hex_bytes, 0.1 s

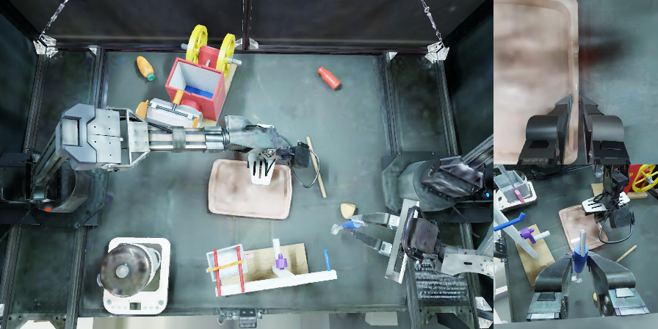R 238 633 21, -81 50 32, 36 -1 93, 15. L 55 828 195, -2 100 0, 9 0 100, 6. Camera 850, 4 97 22, 100 -4 0

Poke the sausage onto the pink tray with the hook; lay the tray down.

800800800800800800FFF804804797800800800FFF
